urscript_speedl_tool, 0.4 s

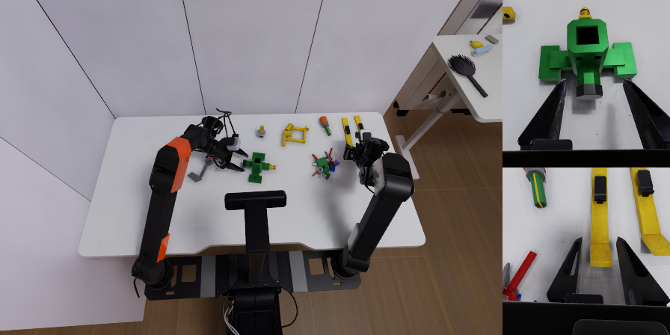R 422 893 608, 0 51 86, 100 0 0, 36. L -18 878 512, 82 55 -15, -18 -1 -98, 62. Camera 921, 1 87 49, 100 -1 0

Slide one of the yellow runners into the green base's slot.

speedl(in_tool([0.001, 0.000, -0.002, 0.00, 0.00, 0.00]), a=5) # right
rq_move(156) # right
speedl(in_tool([0.042, -0.005, 0.020, 0.02, -0.08, 0.01]), a=5) # left
rq_move(106) # left
